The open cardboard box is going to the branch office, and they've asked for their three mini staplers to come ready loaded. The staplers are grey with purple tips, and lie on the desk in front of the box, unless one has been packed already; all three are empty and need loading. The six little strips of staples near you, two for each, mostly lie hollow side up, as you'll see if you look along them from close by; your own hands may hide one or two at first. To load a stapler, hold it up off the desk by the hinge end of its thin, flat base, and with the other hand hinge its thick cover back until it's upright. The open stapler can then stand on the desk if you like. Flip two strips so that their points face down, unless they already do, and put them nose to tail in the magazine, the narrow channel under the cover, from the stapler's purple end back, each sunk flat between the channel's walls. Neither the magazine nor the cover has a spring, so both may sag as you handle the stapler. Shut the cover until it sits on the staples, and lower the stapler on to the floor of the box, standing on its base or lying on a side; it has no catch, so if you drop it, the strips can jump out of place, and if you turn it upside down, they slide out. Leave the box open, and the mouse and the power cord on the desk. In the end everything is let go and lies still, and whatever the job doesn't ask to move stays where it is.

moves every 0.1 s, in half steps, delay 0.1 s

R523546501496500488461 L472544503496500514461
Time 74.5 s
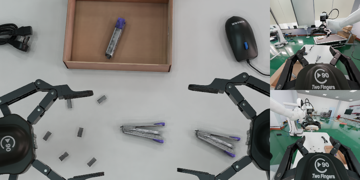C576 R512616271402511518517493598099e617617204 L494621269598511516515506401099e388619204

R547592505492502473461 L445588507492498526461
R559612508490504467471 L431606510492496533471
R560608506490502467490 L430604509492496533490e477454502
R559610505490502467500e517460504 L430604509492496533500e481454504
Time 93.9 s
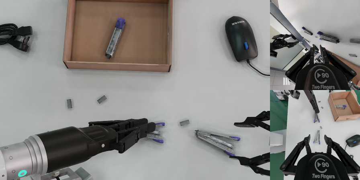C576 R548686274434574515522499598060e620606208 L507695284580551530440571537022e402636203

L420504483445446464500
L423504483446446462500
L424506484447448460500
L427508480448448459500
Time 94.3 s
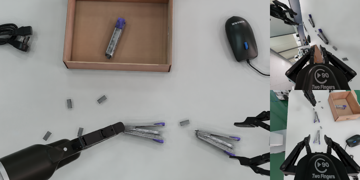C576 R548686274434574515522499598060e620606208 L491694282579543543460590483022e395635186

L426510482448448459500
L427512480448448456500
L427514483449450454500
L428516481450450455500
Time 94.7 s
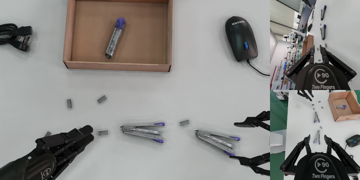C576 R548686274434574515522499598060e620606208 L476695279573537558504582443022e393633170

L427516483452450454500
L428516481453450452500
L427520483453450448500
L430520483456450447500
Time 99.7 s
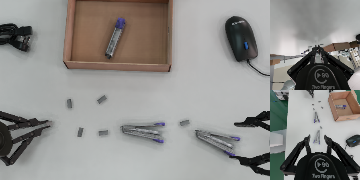C576 R548686274434574515522499598060e620606208 L453705287568565533464491593008e384605209

L518512505494500494500
L513514494
L508512496
L508502498500500500515
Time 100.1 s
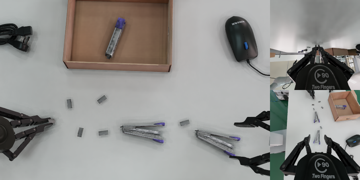C576 R548686274434574515522499598060e620606208 L454708288570565531460500592008e388608215

L507500497500500500515
L502498497500500500511
hold
hold
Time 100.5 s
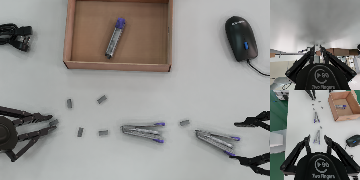C576 R548686274434574515522499598060e620606208 L455708288570565531460500592022e388608215

hold
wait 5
L500472500
L500444500
L497456501534516510507
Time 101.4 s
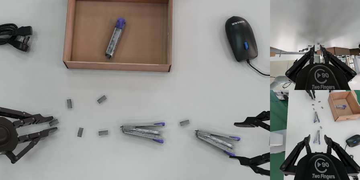C576 R548686274434574515522499598060e620606208 L456705287570565530460501592022e386606213

L499484497565534521507
L499508480568534528505
L500512478567530530500
L501512477566530531500
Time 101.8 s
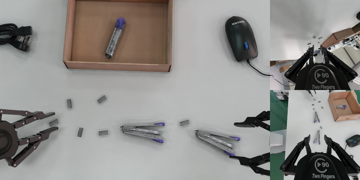C576 R548686274434574515522499598060e620606208 L459699287569559542487453587028e380604201

L500516474563528535500
L506514473562526536500
L507516468563526539500
L508520467562526544500
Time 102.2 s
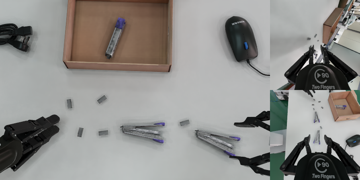C576 R548686274434574515522499598060e620606208 L460698285565551556522417551028e379610187

L513520466564526545500
L516518465564524545500
L519518464563522546500
L521518464557518547500
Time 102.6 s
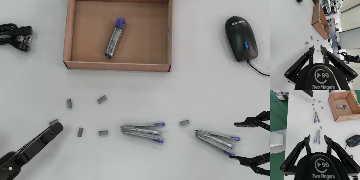C576 R548686274434574515522499598060e620606208 L461699282561542568558419498028e384620172

L523512469557516547500
L522510474557512552500
L521508475555510555500
L521506475554508557500
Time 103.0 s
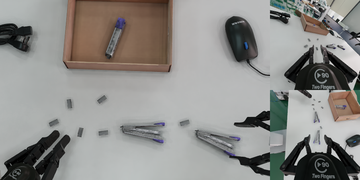C576 R548686274434574515522499598060e620606208 L464700278555533577582460459028e397633155

L519504479554506560500
L515508484528502530500
L511506491
hold
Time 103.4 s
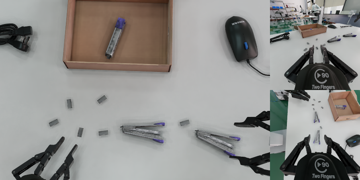C576 R548686274434574515522499598060e620606208 L466701275549526583586500449028e413641145

hold
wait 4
L507514514
L517526528500498500500
L525528538
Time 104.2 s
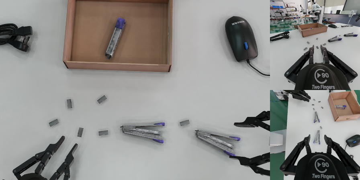C576 R548686274434574515522499598060e620606208 L467704276548526584587500450028e414642146

L524528540501496498500
L516520530
L512512518
L504506508
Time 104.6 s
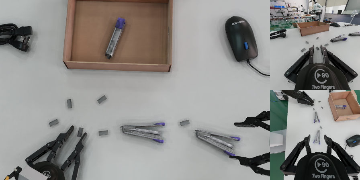C576 R548686274434574515522499598060e620606208 L470709282547526585588499452028e420648151

L503502502
L503502499502500501479
L502502501501500503479
L502502501499500502486e492498502
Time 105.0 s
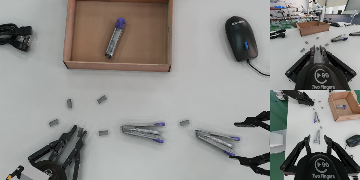C576 R548686274434574515522499598060e620606208 L471710283547525585588500452015e421648152

hold
hold
hold
hold
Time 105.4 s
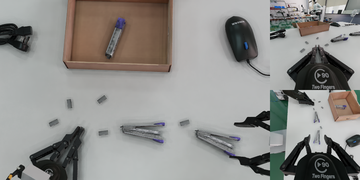C576 R548686274434574515522499598060e620606208 L471710283547525585588500452008e420648152

hold
hold
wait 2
L500486500
L500472500
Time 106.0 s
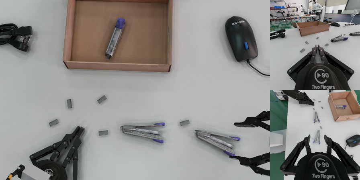C576 R548686274434574515522499598060e620606208 L471709283547526585588500452008e418647153

L525462495480506475500
L549462487461510450500
L546464492456514450500
L542470494454514453500
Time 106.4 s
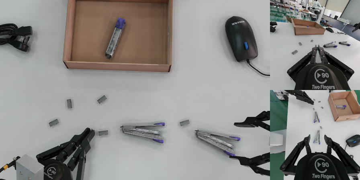C576 R548686274434574515522499598060e620606208 L479703280557529577581467452008e407641157

L540472500453514459500
L542470501449514461500
L540472505444510468500
L538474508443508474500
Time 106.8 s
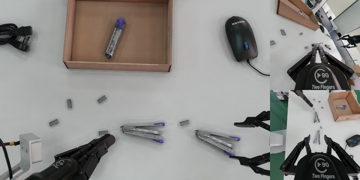C576 R548686274434574515522499598060e620606208 L491699276574535558559425470008e391631178

L540474512441504480500
L542474513441502485500
L548474515440498489500
L552476515438494493500
